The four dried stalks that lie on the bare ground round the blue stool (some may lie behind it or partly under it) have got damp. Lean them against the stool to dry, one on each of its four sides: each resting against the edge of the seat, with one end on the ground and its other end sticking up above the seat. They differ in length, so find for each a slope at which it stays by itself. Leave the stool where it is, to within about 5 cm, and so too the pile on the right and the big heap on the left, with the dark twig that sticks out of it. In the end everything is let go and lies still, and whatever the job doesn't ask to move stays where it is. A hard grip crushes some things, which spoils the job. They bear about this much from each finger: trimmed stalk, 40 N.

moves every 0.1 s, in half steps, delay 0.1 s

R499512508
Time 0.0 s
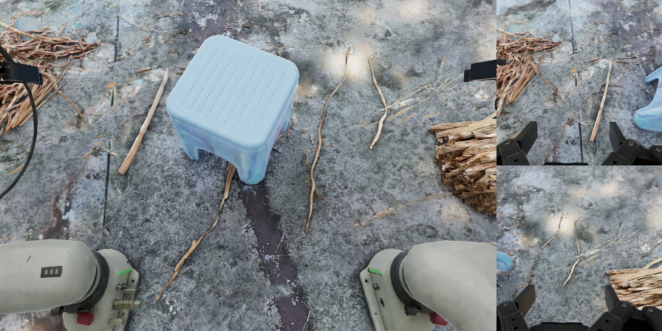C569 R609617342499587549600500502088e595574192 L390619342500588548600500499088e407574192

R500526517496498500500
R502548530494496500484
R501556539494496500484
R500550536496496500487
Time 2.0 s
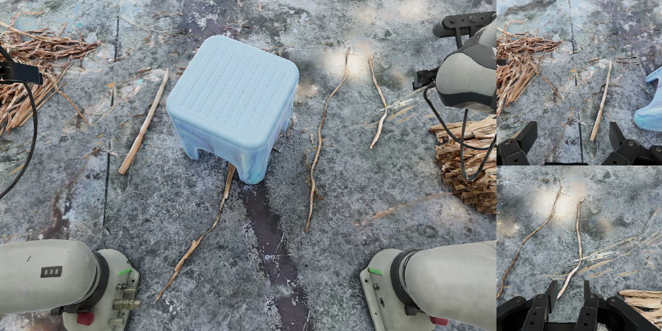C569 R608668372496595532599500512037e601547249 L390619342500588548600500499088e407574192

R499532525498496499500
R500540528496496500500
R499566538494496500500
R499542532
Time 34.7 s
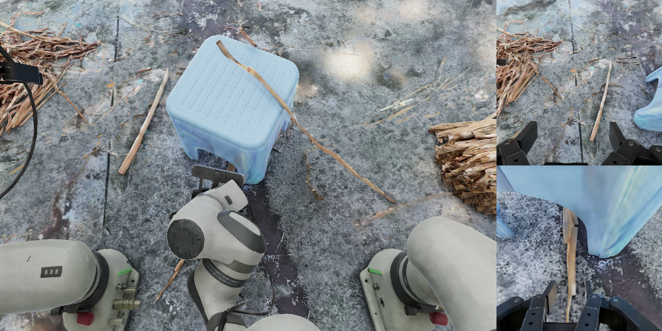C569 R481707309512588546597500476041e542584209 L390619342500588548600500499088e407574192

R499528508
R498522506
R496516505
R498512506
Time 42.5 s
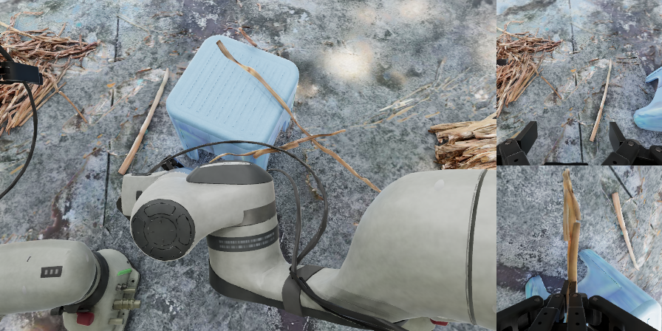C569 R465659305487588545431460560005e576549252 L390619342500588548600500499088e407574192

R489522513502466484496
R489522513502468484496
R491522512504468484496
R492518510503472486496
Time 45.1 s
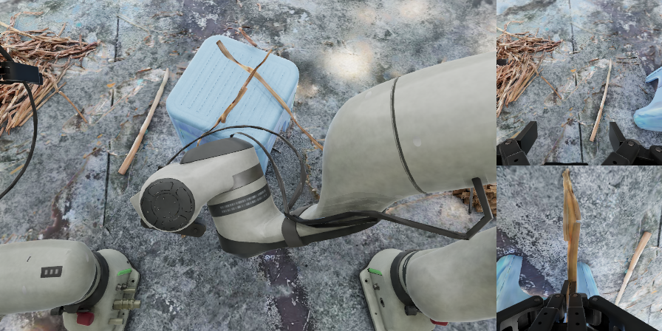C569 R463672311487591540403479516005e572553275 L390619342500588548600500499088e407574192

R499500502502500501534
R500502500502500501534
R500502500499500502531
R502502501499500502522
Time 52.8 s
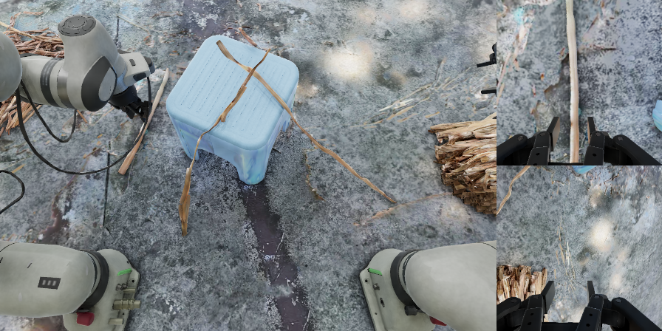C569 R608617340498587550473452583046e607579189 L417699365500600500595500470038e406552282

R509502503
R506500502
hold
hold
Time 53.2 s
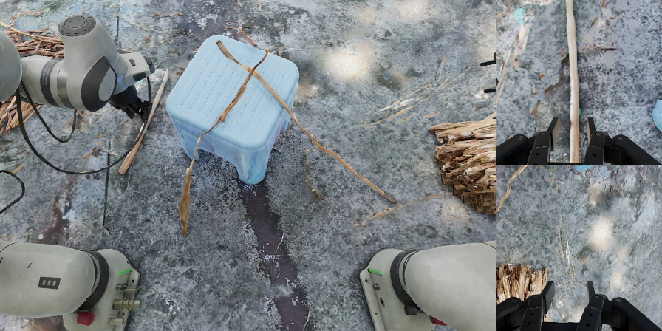C569 R609617341497587549473452583046e606578190 L417699365500600500595500470038e406553284

hold
L501518503
L500534504
L500546506
L499544508
L500536506
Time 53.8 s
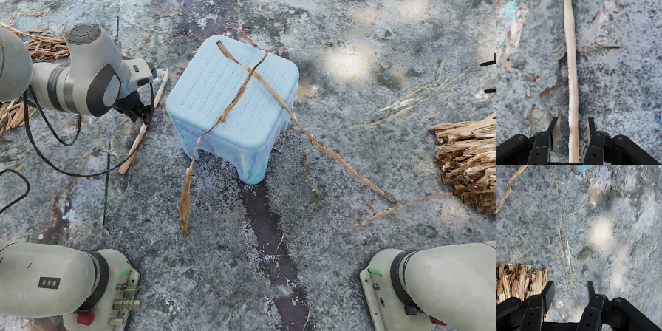C569 R609617341497587549473452584046e606578190 L416707365500600500595500470038e406555289

L500536504
L500530504
L500524504
L500514504
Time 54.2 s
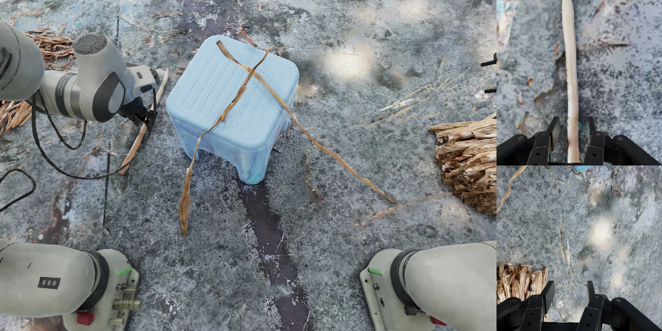C569 R609617341497587549473452584046e606578190 L416713365501600500595500470038e406557294

L501512503
L501510503500500500462
L501508503500500500462
L500504504500500500465
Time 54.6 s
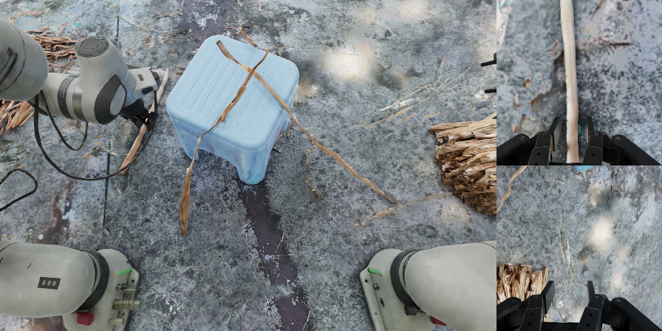C569 R609617341497587549473452584046e606578190 L416714365501600500595499470025e406558295

L500502504500500500474
L501504503500500500484
L501504503500500500487
L501504503500500500487
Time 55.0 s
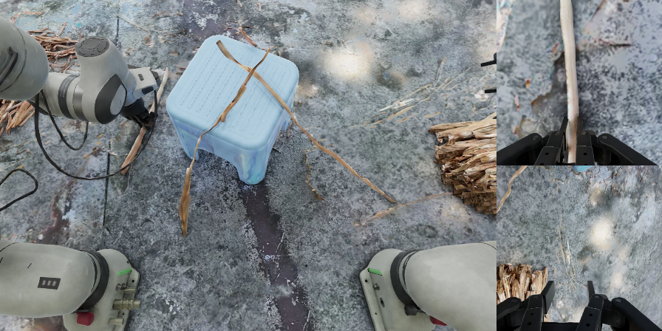C569 R609617341497587549473452584046e606578190 L416714366500600500595500470013e406557294

L501504503500500500487
L501492503
L501480503
L500454500
L501434496
L502426494
L501430496
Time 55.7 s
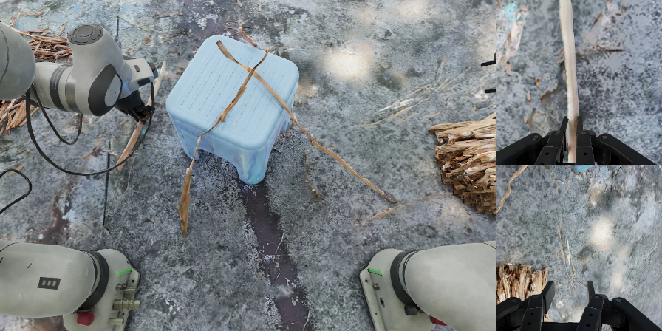C569 R609617341497587549473452584046e606578190 L416700366500600500595500470013e406553285

L501452498
L501468498
L501490498
L503496499
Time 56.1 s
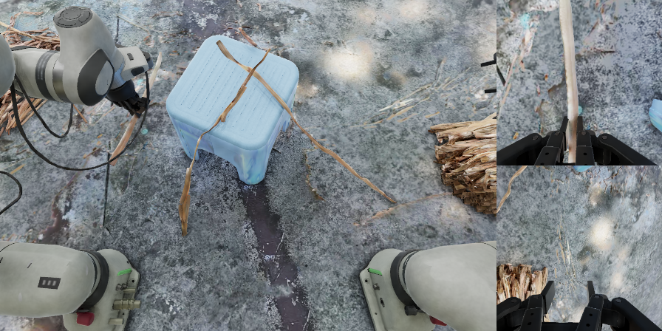C569 R609617341497587549473452584046e606578190 L416695366500600500595500470013e406551280

hold
hold
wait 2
L503494503500504496490
L504490508500510494490
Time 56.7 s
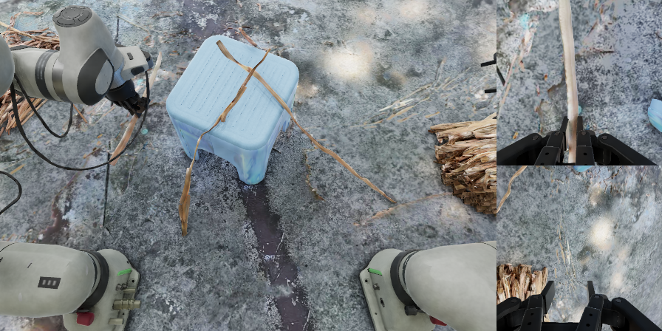C569 R609617341497587549473452584046e606578190 L417695366501600500595499469013e405551279

L506480517500518487490
L511474523498526482490
L512470526499530478490
L511470528500530477490
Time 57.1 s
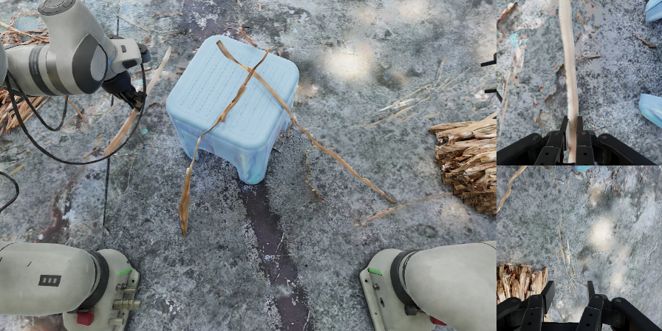C569 R609617341497587549473452584046e606578190 L418689370512599499587488452013e405551279

L510474525502530477490
L509474527502530477490
L509476527502530477490
L509476527503530475490
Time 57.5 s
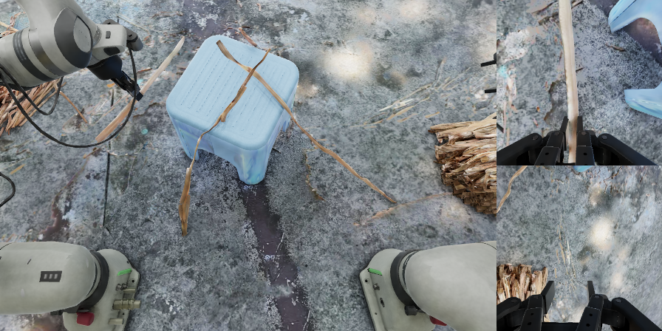C569 R609617341497587549473452584046e606578190 L420684375528596496570476433013e403551281

L506476525505530476490
L504478523506530477490
L505480521506530477490
L507482522506528477490
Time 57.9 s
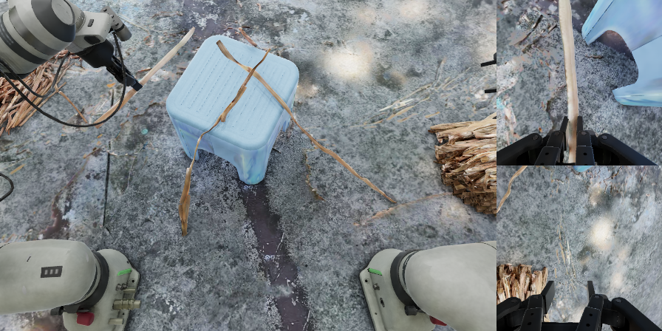C569 R609617341497587549473452584046e606578190 L421678380545589491545469417013e400553286

L505482521506528477490
L506484517506530477490
L506486517508528477490
L506488517509528476490
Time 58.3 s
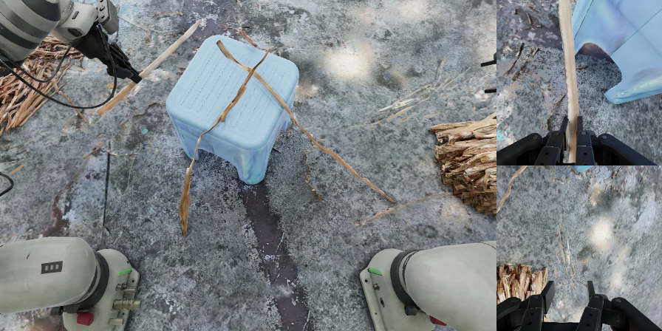C569 R609617341497587549473452584046e606578190 L422675384555582486523468408013e398556291

L510490512509528476490
L509492510509526476490
L514494509511526476490
L515496506511526476490
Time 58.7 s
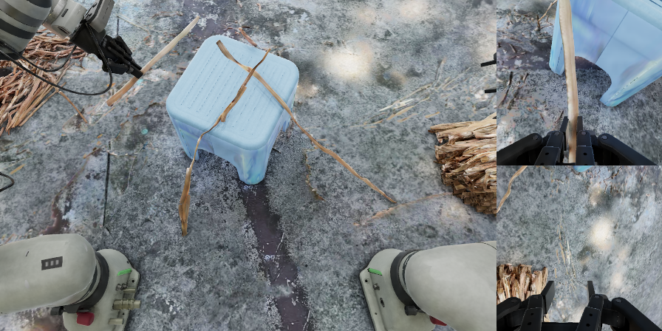C569 R609617341497587549473452584046e606578190 L425673385566572479498474403013e394560297

L520500503511526476490
L524504498511526476490
L532508493513526477490
L536512490513526477490
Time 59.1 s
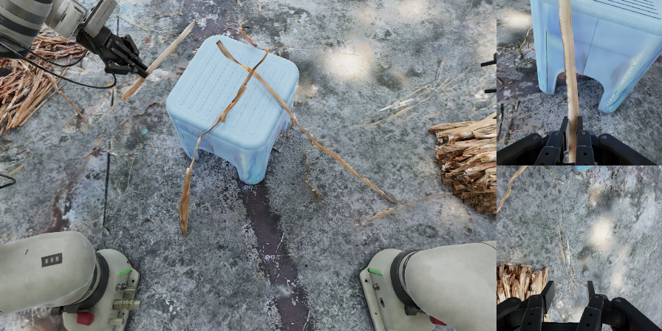C569 R609617341497587549473452584046e606578190 L430673384573562471475485404013e392564303

L535514487511520481490
L527512491507512488490
L520508492505508491490
L518506492505508493490
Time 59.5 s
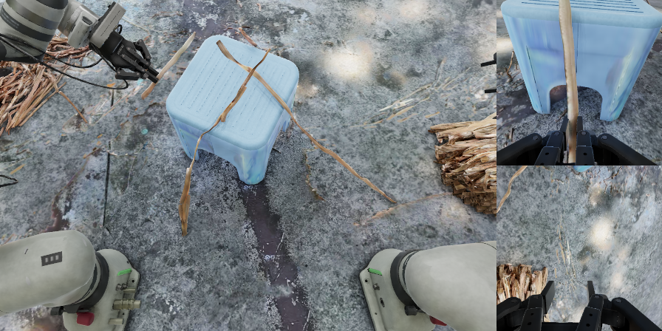C569 R609617341497587549473452584046e606578190 L437675382576556466462495407013e391567306

L515508495504506495490
L508506496
L507504498501502498490
L508506495501504496490
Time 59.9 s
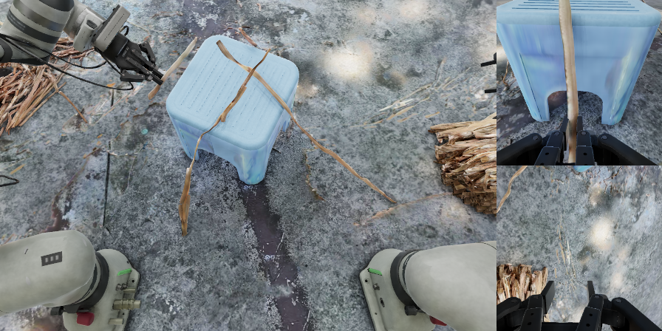C569 R609617341497587549473452584046e606578190 L439676381576555465459498409013e391568307

L513508494502504494490
L512508496503504497490
L505506498
L501504498
